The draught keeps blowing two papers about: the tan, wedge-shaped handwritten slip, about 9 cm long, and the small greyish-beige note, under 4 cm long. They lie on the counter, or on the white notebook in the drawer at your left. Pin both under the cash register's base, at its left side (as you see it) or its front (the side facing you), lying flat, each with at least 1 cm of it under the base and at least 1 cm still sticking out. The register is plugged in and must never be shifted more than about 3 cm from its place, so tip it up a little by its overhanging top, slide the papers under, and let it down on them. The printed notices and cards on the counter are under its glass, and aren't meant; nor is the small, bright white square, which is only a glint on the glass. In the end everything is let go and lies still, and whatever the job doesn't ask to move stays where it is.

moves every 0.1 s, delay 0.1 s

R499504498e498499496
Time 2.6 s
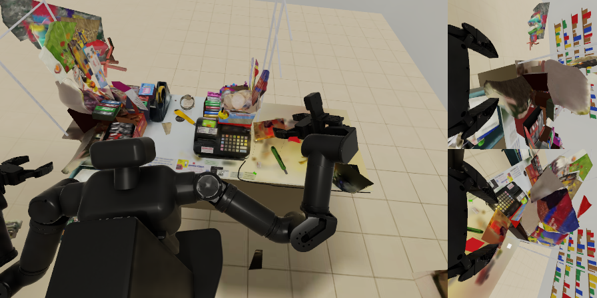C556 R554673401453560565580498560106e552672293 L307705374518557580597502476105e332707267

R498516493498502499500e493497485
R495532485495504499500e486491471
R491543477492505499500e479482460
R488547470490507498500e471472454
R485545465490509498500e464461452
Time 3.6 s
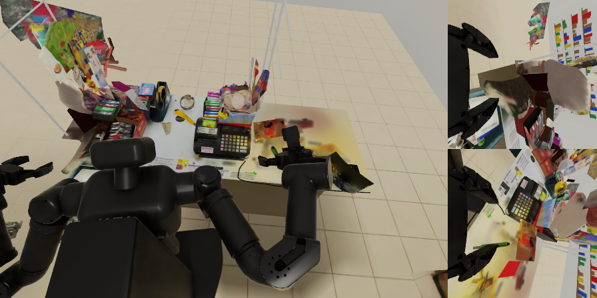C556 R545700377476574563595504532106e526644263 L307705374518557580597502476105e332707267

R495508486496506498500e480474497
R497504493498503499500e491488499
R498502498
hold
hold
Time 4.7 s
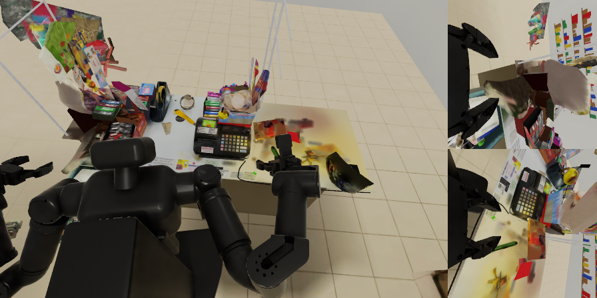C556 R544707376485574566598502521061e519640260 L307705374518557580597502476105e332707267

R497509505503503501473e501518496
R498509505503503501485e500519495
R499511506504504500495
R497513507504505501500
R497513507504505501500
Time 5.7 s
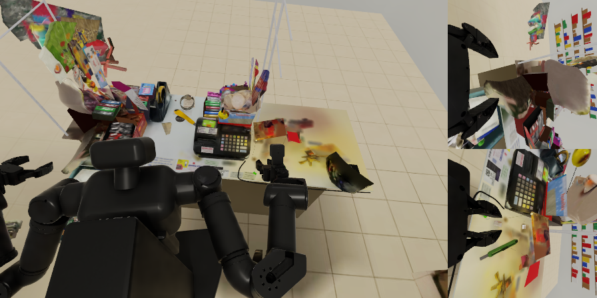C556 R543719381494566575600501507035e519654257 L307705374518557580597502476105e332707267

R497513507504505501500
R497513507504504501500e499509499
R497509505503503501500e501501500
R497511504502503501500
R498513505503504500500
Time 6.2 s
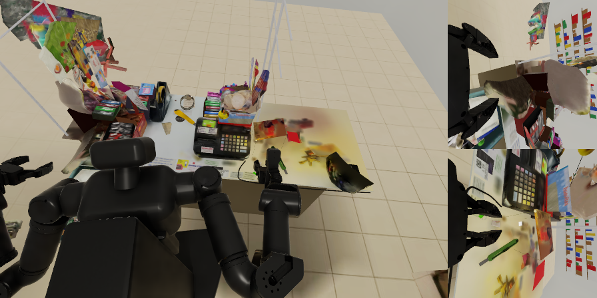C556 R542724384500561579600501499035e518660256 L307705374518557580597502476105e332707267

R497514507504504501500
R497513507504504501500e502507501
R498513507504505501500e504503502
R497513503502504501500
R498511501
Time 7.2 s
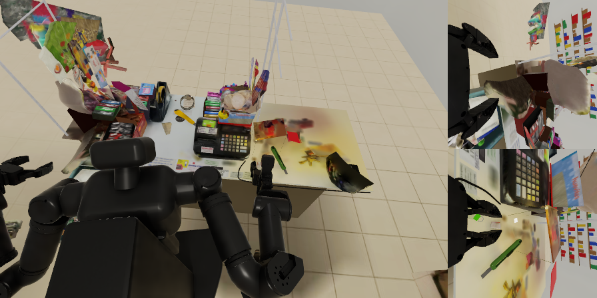C556 R541734388506555583599503491035e521663258 L307705374518557580597502476105e332707267

R501505500500500500478
R501504499500500500478e504496502
R501504497499501500483e504494502
R502505496498501500493
R501505497499500500495
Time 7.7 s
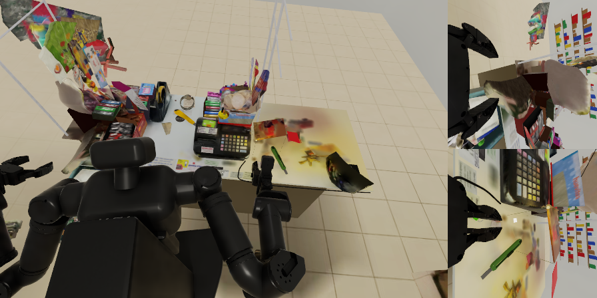C556 R541734388507554584599503490018e522662258 L307705374518557580597502476105e332707267

R501505497499500500495
R501505497498500500495
R501505497498500500506
R501505497
R501505497
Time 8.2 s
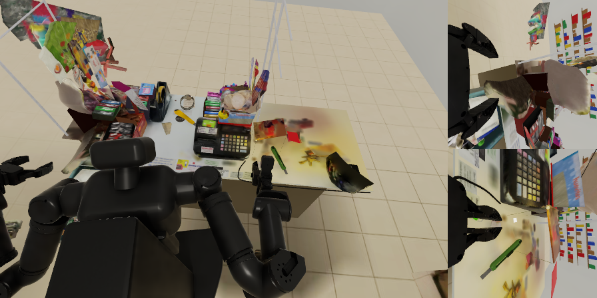C556 R541734388506554584600503491017e522661258 L307705374518557580597502476105e332707267

R501505497
R501499497
R501493498
R501493499
R501490499501498500500
R500488496501497500500e500479501
R501486495501497499500e500474502
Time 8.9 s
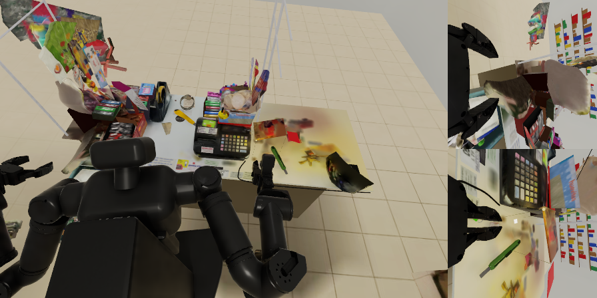C556 R541729388504554584600504493014e521658258 L307705374518557580597502476105e332707267

R499490492501494500500
R499489491502493500500
R503489489502493499500
R501489490502493499500e497481501
R502489490502493499500e499479503
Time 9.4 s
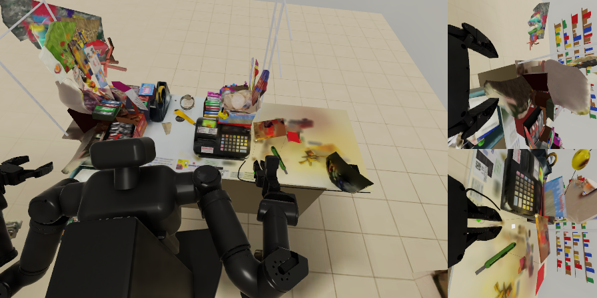C556 R539723384493550586600504505014e518650257 L307705374518557580597502476105e332707267

R499492489501493500500
R500491489501493500500
R501489490502493499500
R502489490502493499500e500485504
R501489490502493499500e503482506
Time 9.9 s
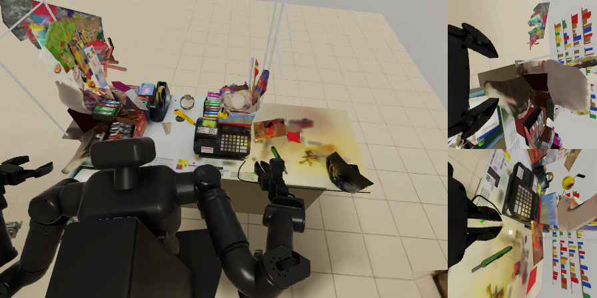C556 R538717379481547587598503519014e517644258 L307705374518557580597502476105e332707267

R499491489501493500500
R499491490501493500500
R502494494501496500500
R503498498e502495503
Re502495503
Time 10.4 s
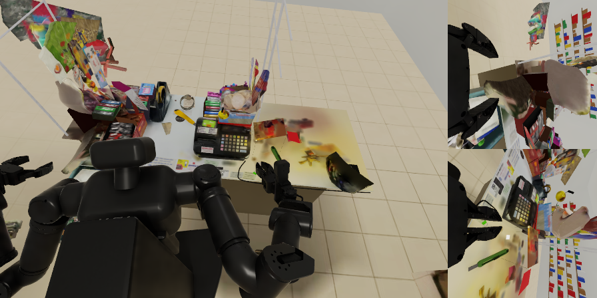C556 R537713376473545585596503528014e517640259 L307705374518557580597502476105e332707267

hold
hold
hold
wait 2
R502505503497504500522
R503510507495507499522
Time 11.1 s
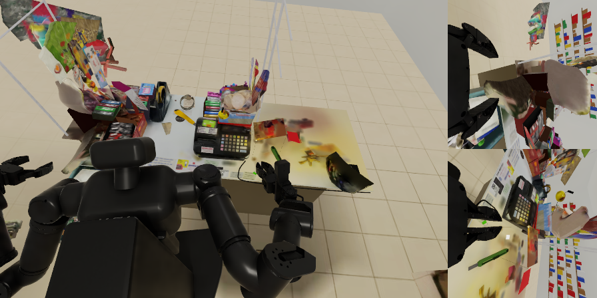C556 R539715376476546585597504525018e518638260 L307705374518557580597502476105e332707267

R499512509494506500517
R498509508495505500506e510485511
R499509507495505500500e511484512
R499512507494506500500
R499512508494507500500
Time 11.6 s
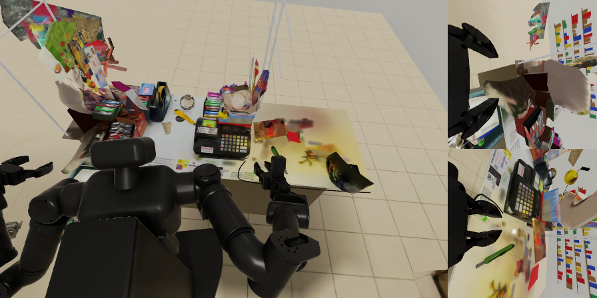C556 R540721380488555583599505512034e522633264 L307705374518557580597502476105e332707267

R497509508495505500500
R498509508495505500500
R500510508495506500500
R498510508495506500500e514494513
R498509508495505500500e514494513
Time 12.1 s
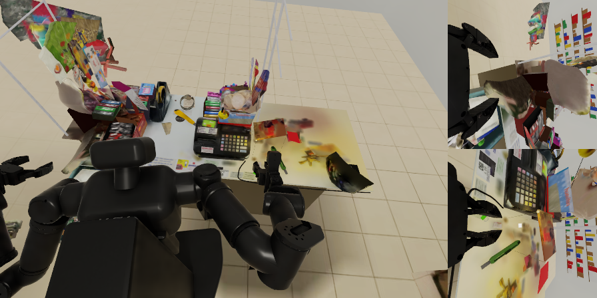C556 R541726384499562578600505498034e527631269 L307705374518557580597502476105e332707267

R497506505497502500500
R498505505498502499500
R500506505497504500500
R497506506497503501500
R498505505497502500500
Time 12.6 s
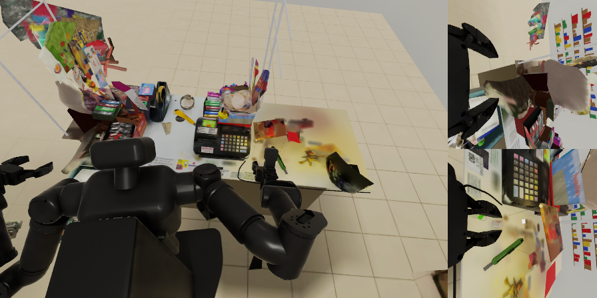C556 R542730386504567574599504491034e532631273 L307705374518557580597502476105e332707267

R498505504497502500500
R498504504498502499500
R498503504498502499500
R498503504
R498502503499500500500
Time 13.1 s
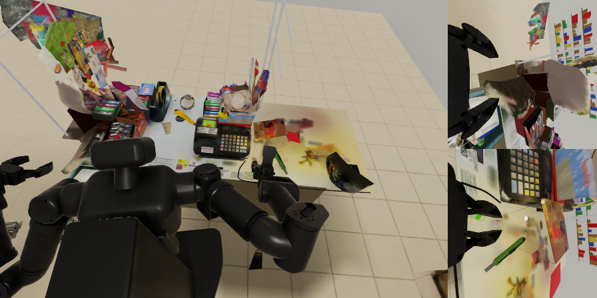C556 R541732387508569572599503486034e535631276 L307705374518557580597502476105e332707267

R499503502
R500503501
R500503501500501500500
R500502501
R499502502
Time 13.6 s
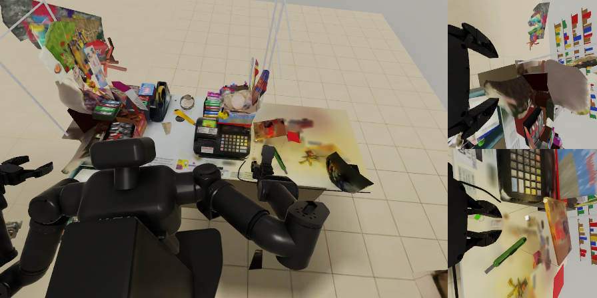C556 R542734388509570571599503485034e537632277 L307705374518557580597502476105e332707267

R499503501
R500503501
R500502501
R499503500
R499505500
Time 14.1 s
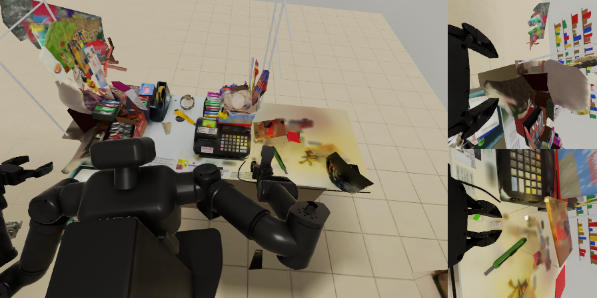C556 R541734388509569571599503485034e538633278 L307705374518557580597502476105e332707267

R499506499
R499506497
R499506496
R499506496
R499506496
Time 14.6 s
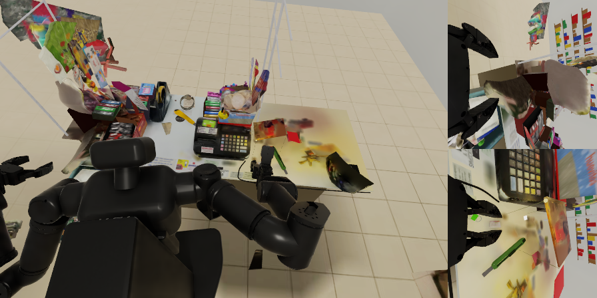C556 R542734389509568572599503485035e538634278 L307705374518557580597502476105e332707267

R499506496
R499506496
R499506496
R499506496
R499506495
R499506495
R499506495
R499506495
R499506495
R499506495
R499506495497500501478
R499505495498500501478
R500505495498500500482
R500504494498500500492
R500504495498500500494
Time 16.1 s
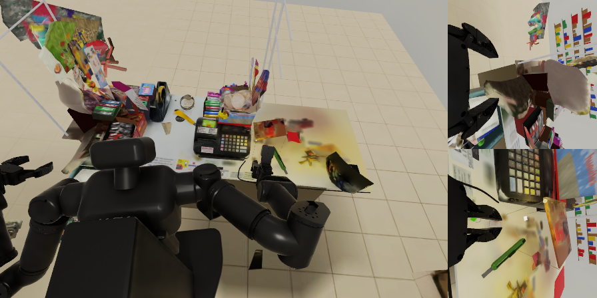C556 R541734389508569572599504485019e538634278 L307705374518557580597502476105e332707267

R500504495498500500494
R500504496498500500494
R500504496498500500504
R500504496
R500504496
R500504496
R500504496
R500504496
R500504496
R500504496
R500504496
R500504496
R500504496
R500504496
R500498497
R500492498500498500500
R500492500
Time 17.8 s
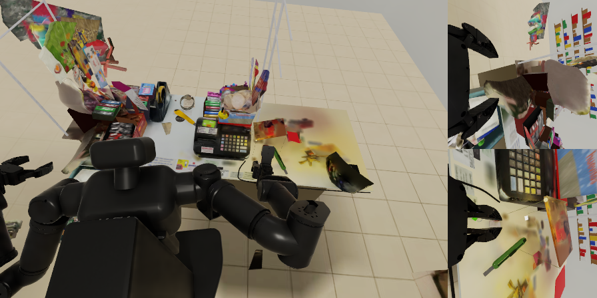C556 R541734388507570571599504486019e537632278 L307705374518557580597502476105e332707267

R500489500502497499500
R499485499502495499500
R499483498503494499500
R498485496503493500500
R498486494503493500500
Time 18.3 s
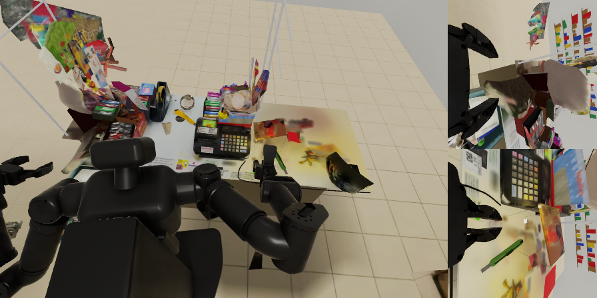C556 R540728386501568574600504495019e532629274 L307705374518557580597502476105e332707267

R500486492503493499500
R499486492503493499500
R500487492503493500500
R499487492503493500500
R500487492503493499500
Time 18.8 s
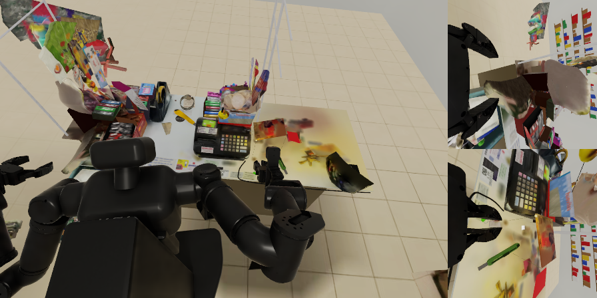C556 R539722382490564576600504509019e525626270 L307705374518557580597502476105e332707267

R499487492503493499500
R499487492503493500500
R498487492503493500500
R499487493503493499500e493494499
R499487493503493500500e494493501
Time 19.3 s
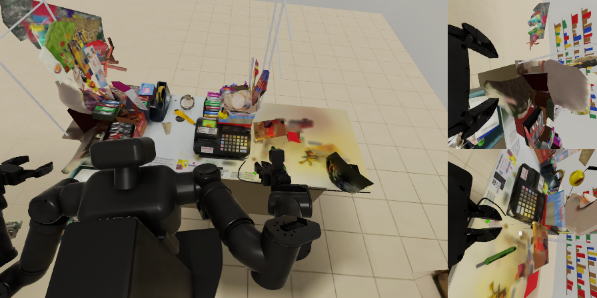C556 R538716378480561577597504522019e520625268 L307705374518557580597502476105e332707267

R500493495501496500500
R501497498
hold
R499498501
R499498501
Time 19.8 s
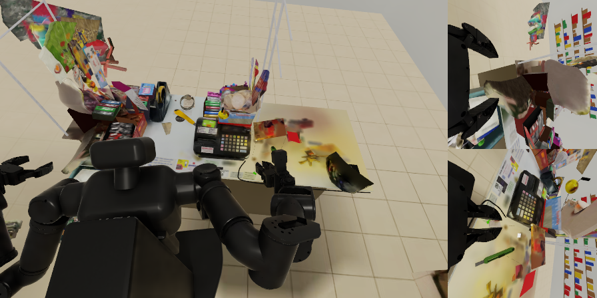C556 R538715376478561576597504525019e520625267 L307705374518557580597502476105e332707267

R499498501
R498498501
R498498501
R499498501
R498498502
R498498502
R498498501
R498498502
R493501502501498501500e501505498
R479506503502494503500e505514494
R458513505503489507500e509527490
R438516508503484510500e514541488
R423515510504479512500e517552489
R414510511507475512500e519561492
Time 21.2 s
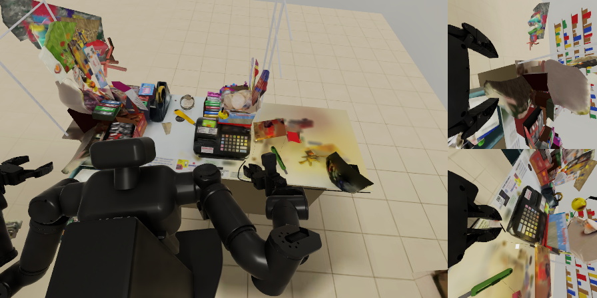C556 R516722376455556570588514546019e525638265 L307705374518557580597502476105e332707267

R410506510508472510500e520567498
R410501507509470508500e520569505
R416495505510470505500e519567513
R425493502510471502500e517563519
R436492500511473500500e515557523
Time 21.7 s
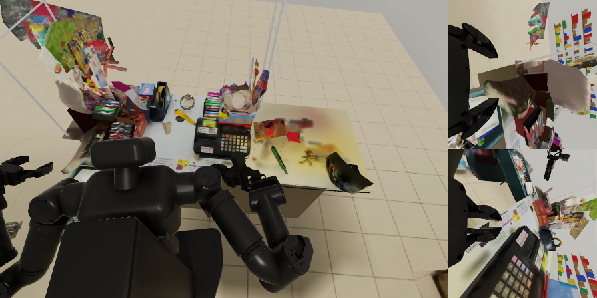C556 R474726376420543542552515584019e533668268 L307705374518557580597502476105e332707267

R449491499510477498500e512548525
R462492499509481497500e510538523
R473493500508486497500e507528520
R484495501505492498500e504517513
R492496501502496500500e502508506
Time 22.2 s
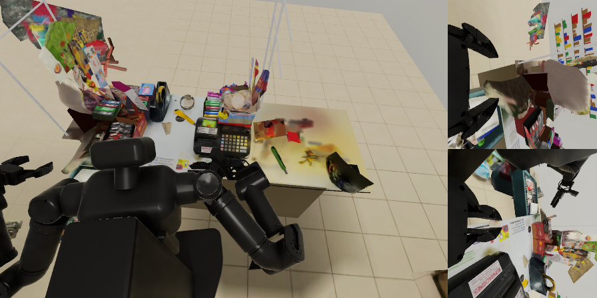C556 R457724374413543522526502597019e538685277 L307705374518557580597502476105e332707267

R497497500
hold
hold
hold
R499501504 L505497499500502500494
R499504508 L510493497499505501494
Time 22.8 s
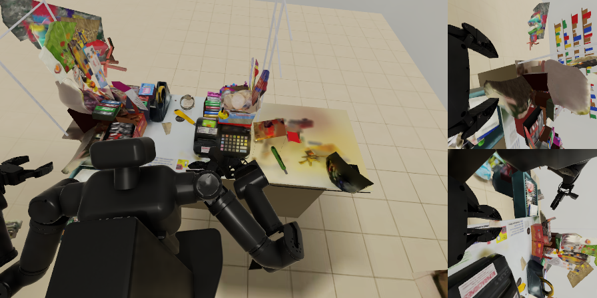C556 R456724374412543521524502597019e539687280 L308705374519557580597502476105e331706267

R499507510 L512491496499506501495
R498507510 L512492496499506501500
R498507510 L512492497499505501493
R498507510 L512491497499506502494
R498507510e510501514 L513491496499506502495e492487496
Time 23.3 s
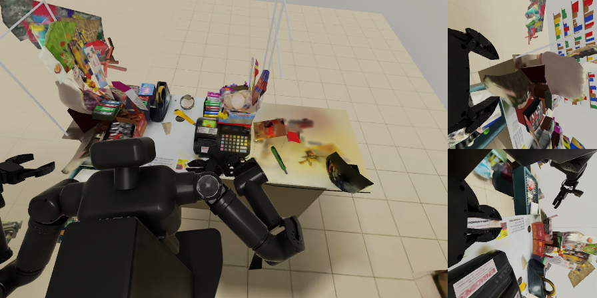C556 R455727379412542521524502597019e541689285 L314701373526559576594503466096e329703266

R498506509e509499513 L511492497499505501500e493488495
R499505504 L509493496498505501495
R499504502 L511492496498505501495
R500504501 L510493497499504501500
R500502501501500499514 L511493497499505501494
